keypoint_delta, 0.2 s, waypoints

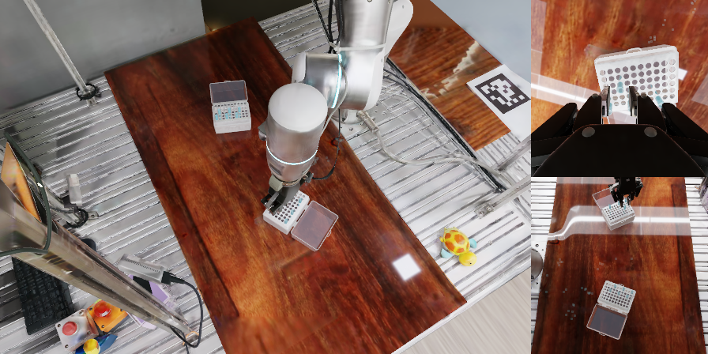R 63 903 372, 0 100 0, 69 1 73, 23. Camera 1001, 2 89 45, 100 -2 0

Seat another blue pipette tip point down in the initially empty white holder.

R500512503506501507500500500
